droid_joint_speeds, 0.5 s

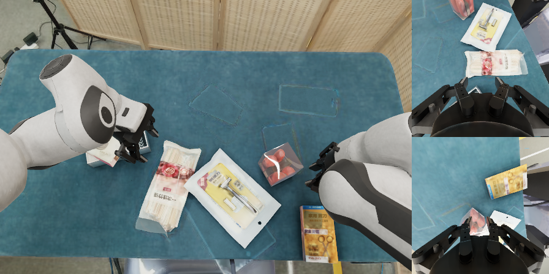R joints 49 -19 -62 -155 -12 145 63, 401 -293 139, 3 17 -98, -94 35 3, 38. L joints 8 9 -14 -135 -26 135 77, 475 144 122, -13 -34 -93, -95 31 2, 68. Camera 223 -21 844, 37 1 -93, 3 -100 0

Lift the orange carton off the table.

[0.13, 0.05, -0.52, -0.05, 0.13, 0.10, -0.77, 0.58, -0.19, -0.09, -0.14, -0.17, -0.09, 0.20, -0.30, 0.24]
